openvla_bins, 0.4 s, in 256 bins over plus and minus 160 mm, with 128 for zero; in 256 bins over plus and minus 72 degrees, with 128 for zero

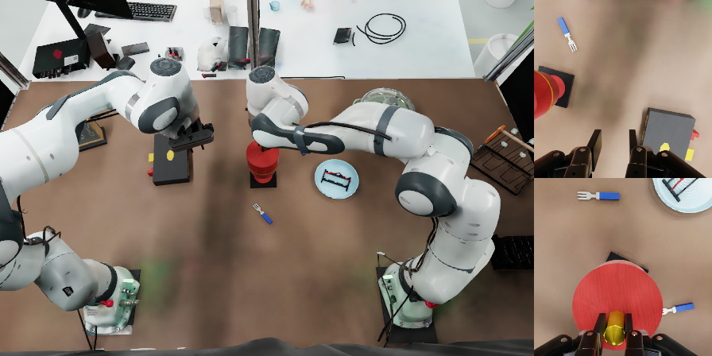R -16 -117 1120, 0 44 90, 50 78 -38, 23. L -231 -102 1022, 0 44 90, -95 28 -14, 32. Camera 1208, 0 -44 -90

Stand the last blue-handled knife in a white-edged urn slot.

128 128 128 128 128 128 146 128 128 128 128 128 128 160
